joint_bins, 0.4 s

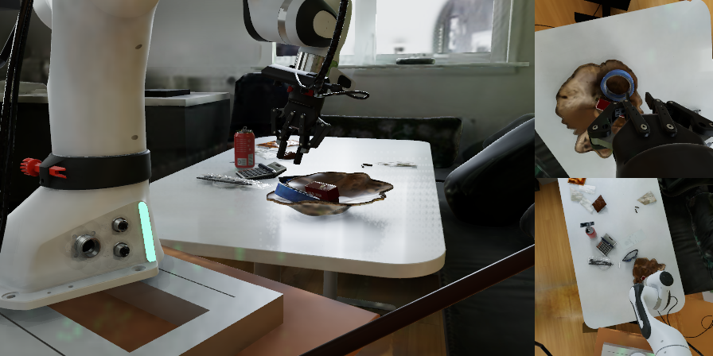R joints -16 18 20 -128 9 135 -8, 491 69 126, -21 19 -96, -6 98 20, 40. Camera -341 -537 301, 76 61 -21, 63 -78 0

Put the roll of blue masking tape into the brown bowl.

129 127 127 128 129 127 127 255
